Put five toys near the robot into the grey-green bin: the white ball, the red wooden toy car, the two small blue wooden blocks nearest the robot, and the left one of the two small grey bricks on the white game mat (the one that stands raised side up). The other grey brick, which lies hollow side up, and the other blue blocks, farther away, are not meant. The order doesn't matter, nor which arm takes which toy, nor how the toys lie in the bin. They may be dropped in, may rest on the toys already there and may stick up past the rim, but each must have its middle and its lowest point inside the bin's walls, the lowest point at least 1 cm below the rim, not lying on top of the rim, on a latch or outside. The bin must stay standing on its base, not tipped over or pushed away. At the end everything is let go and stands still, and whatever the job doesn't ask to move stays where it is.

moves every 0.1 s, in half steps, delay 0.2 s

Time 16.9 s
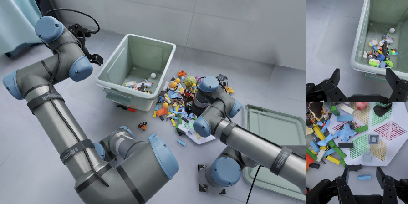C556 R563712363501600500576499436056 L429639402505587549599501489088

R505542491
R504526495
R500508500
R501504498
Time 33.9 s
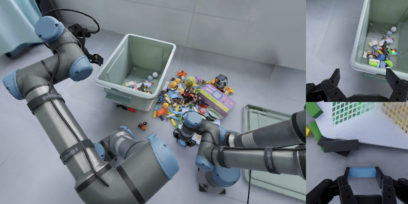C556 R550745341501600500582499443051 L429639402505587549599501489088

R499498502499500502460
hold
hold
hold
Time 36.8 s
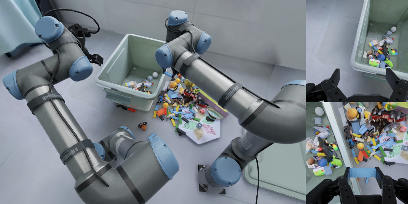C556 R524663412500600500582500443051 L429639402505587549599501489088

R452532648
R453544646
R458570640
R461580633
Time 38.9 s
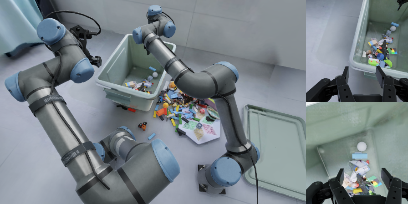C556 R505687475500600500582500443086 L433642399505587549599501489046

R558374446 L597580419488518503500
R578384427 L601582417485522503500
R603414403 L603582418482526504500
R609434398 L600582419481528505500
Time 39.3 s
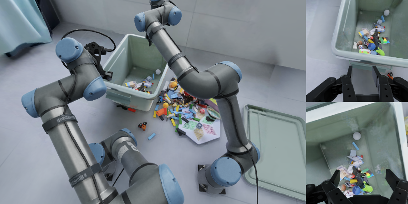C556 R513667467500600499582499443087 L449655385508590542598501479041

R618458389 L599584420479532507500
R618466389 L598586422478534508500
R619480388 L597588426477534510500
R619484388 L595590428476534511500
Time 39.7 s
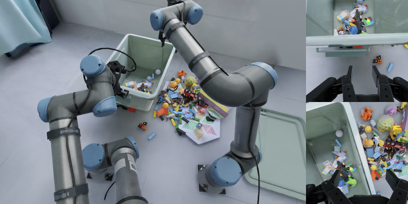C556 R531658450500600499582499443087 L464668373511595530593501463041

R619490388 L595594432477534513500
R619492388 L593598434480534512500
R619494388 L591606440483530512500
R618496389 L589610443484528513500
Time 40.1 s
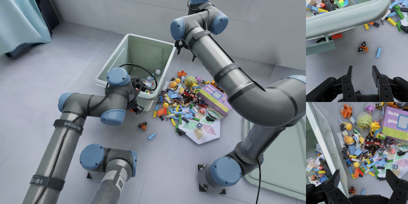C556 R555656428500600499582499443087 L484687359509599513581500442041

R610498396 L582620455486524512500
R601500404 L577628464489522511500
R578500427 L555630485491516508500
R562500442 L540626498495512506500
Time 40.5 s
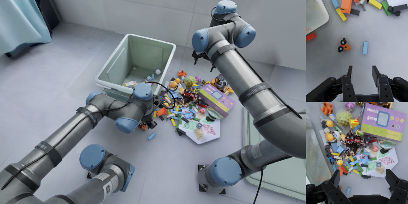C556 R573656411500600499582500443087 L497705351503600504572500431041

R533500468 L517600511498504503500
R521500481 L508578512
R505500494 L500542510
R504500495 L498524506
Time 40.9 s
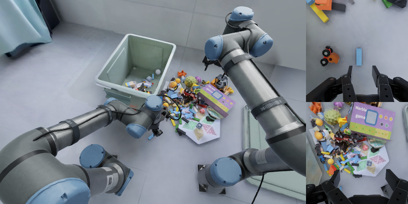C556 R583656402500600500582500443087 L504727351500600501568500426041

L497506500
L498504499
hold
hold
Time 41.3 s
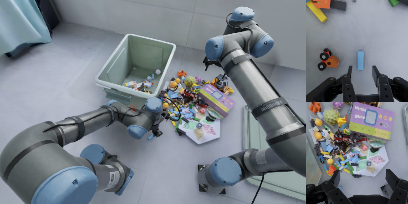C556 R583656401500600500582500443087 L504730351500600500568500427041

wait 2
L499506502
L499512502
L499532502
L499546502
L499556502
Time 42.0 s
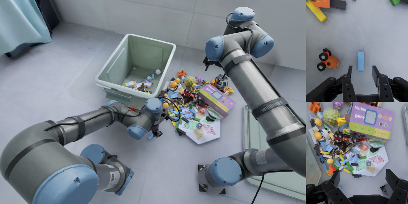C556 R583656401500600499582500443087 L504732351500600501568500427041

L499554502
L499544502
L499534502
L500518500
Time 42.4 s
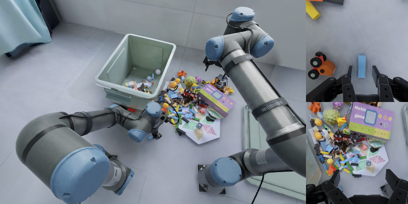C556 R583656401500600499582500443087 L504740352500600500568500427041

L500510500
L500502500498502499460
L500502500498502499460
L500498500500502500463
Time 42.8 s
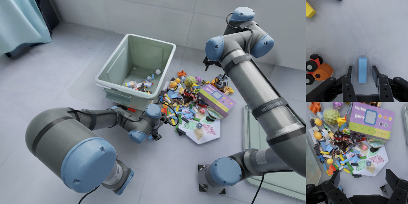C556 R583656401500600499582500443087 L504744352500600500568500426038

L500496500500500500478
L500496500500500500486
L502498501500500500486
L502500501500500500486
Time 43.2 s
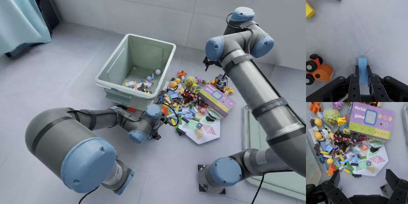C556 R583656401500600499582500443087 L504744352500600500567500426015

hold
hold
hold
hold
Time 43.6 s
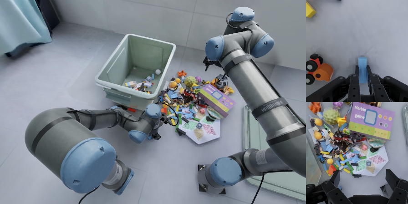C556 R583656401500600499582500443087 L504744352500600500567500426015

L500494500
L500488500
L502458497
L504432495
L506388489
L504368485
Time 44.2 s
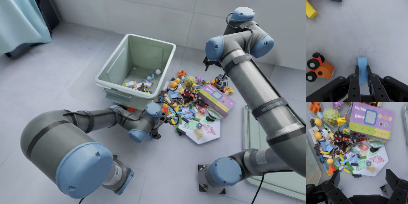C556 R583656401500600499582500443087 L504738351500600500567500426015

L501350486501502498490
L496348492
L491346505503504500490
L485346516
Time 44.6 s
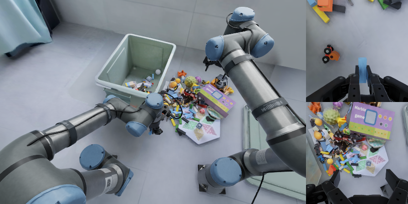C556 R583656401500600499582500443087 L504716349500600500567500426015

L478352534506504499490
L474356546
L468370569504504498490
L463378585504504498490
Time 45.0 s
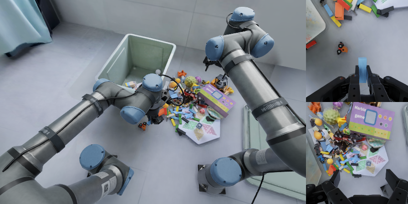C556 R583656401500600499582500443087 L501686354501600502565501424015

L461402607504506498490
L460416619506506499490
L460446634504506498490
L461460640504504498490
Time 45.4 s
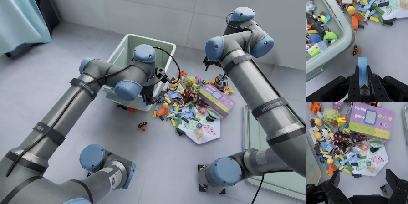C556 R583656401500600499582500443087 L494666372502600505563503422015

L465486648504504498490
L468498650504504498490
L471518650504506498490
L471524650504506498490
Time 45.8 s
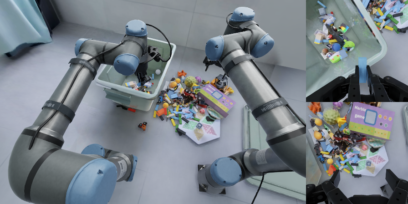C556 R583656401500600499582500443087 L488661394503600507561504421015

L474536645504504498490
L476542647504504498490
L481552643
L481558643503504500490
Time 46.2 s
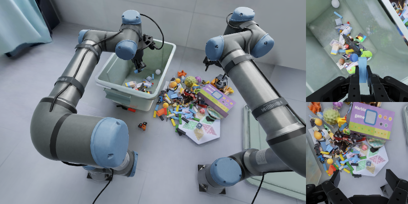C556 R583656401500600499582500443087 L483666421505599510559505419015

L484564640503504500490
L483568637
L486570634
L487572630501502498490
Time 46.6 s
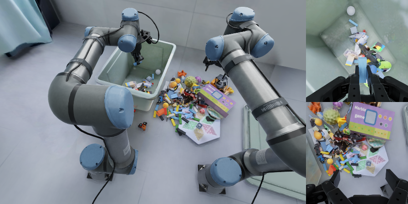C556 R583656401500600499582500443087 L480677447505599512557507418015

L490562609
L493554589
L496534553
L498520532
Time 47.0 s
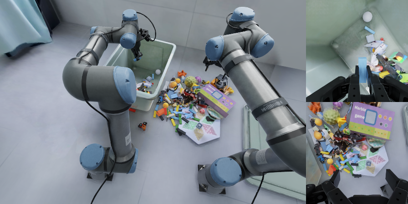C556 R583656401500600499582500443087 L478688469506599512556507417015

L498506509
L499502504
hold
hold
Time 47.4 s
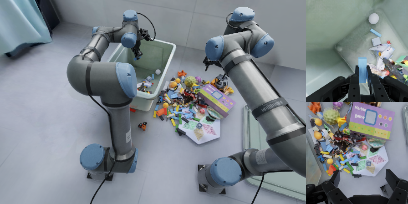C556 R583656401500600499582500443087 L477692474506599512556507417015

hold
L501498496500500500540
L499496492500500500540
L498482468500500500540
L497466446500500500540
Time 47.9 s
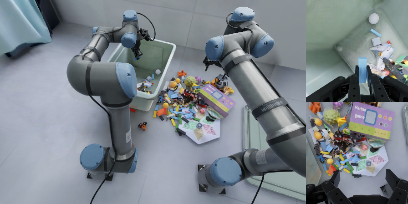C556 R583656401500600499582500443087 L477692474506599512556507417027

L495446409500500500530
L493434390503502500518
L492428369503502500507
L491426363504504498500
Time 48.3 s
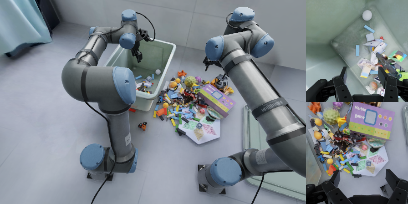C556 R583656401500600499582500443087 L477686463506599512556507417066

L490432357
L492436356504504498500
L493446351504504498500
L494450350505506497500
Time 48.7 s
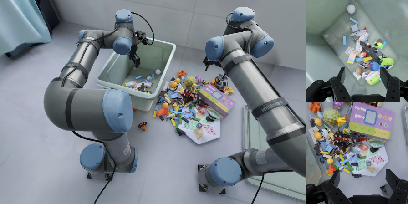C556 R583656401500600499582500443087 L475672435507599514554508416069

L492462346505506497500
L494468347507506498500
L496486344507506498500
L499496344505506497500
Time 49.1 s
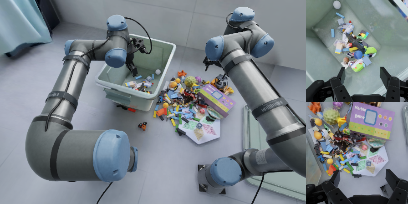C556 R583656401500600499582500443087 L474664408510598517551510415069

L500520345504506498500
L502536349504506498500
L508566361504506498500
L512584372502504497500
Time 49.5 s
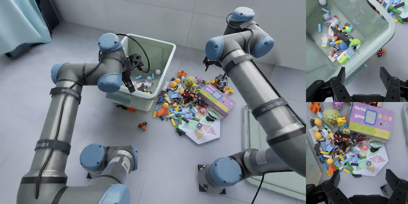C556 R583656401500600499582500443087 L474665384512597520548512413069

L519612398502504497500
L523626416504504498500
L531642448504504498500
L533646468
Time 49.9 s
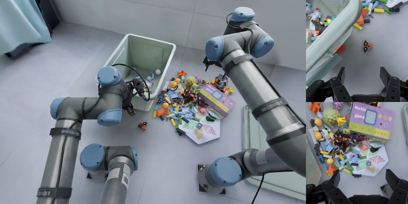C556 R583656401500600499582500443087 L476682362514597521546513412069

L538652497501502498500
L538650513
L539638528
L535624533
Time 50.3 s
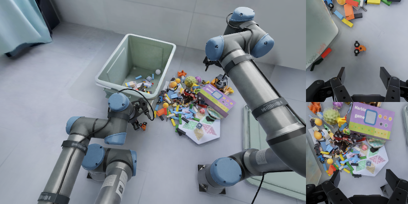C556 R583656401500600499582500443087 L483711358516596523544514412069

L528594532
L520572526
L510540516
L505524507
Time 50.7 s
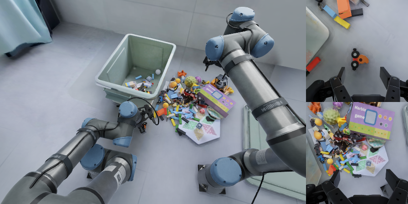C556 R583656401500600499582500443087 L489729364516596523544514411069

L500506500
hold
hold
hold
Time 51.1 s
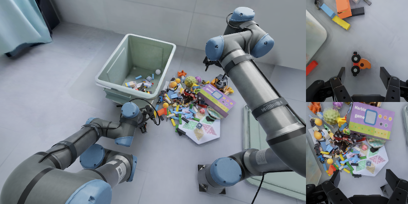C556 R583656401500600499582500443087 L489732365516596523544514411069

hold
L500508500
L502514501
L505532507
L507544511
L507546511
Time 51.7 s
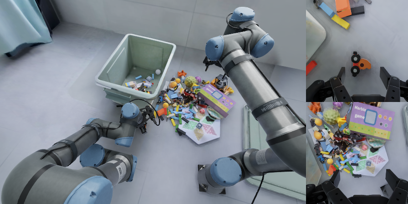C556 R583656401500600499582500443087 L489734366515596523544514411069

L507538508
L505522504
L503514502
L502500501500502500460
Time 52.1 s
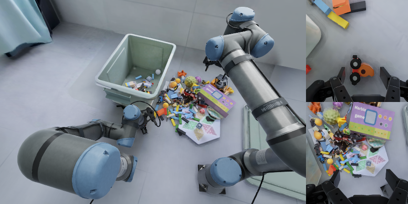C556 R583656401500600499582500443087 L490741367515596523544514411069

L500498500500502500460
L500496500502502501460
L502498501503500500460
L500498500500500500460
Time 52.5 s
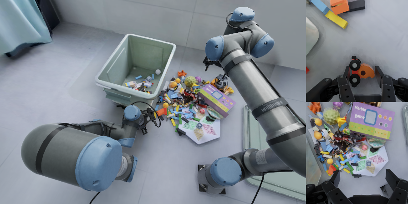C556 R583656401500600499582500443087 L491742367515596523544514411047

L500500500500500500460
L500500500500500500460
hold
hold
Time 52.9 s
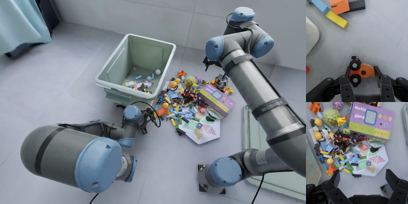C556 R583656401500600499582500443087 L491742368515596523543515411047

L498494499
L498488496
L491460485
L484438472
